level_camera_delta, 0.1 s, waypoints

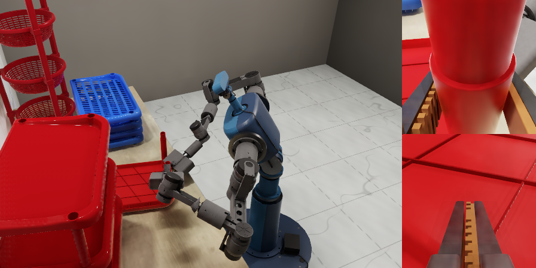R -182 1188 1359, -69 37 -63, -68 -1 74, 0. L -143 1070 1268, -3 37 93, 100 0 3, 28. Base. Camera 1232, 0 56 83, 100 0 0

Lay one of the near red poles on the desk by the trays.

R500500500501501499501 L500498500500499500472 B500500500
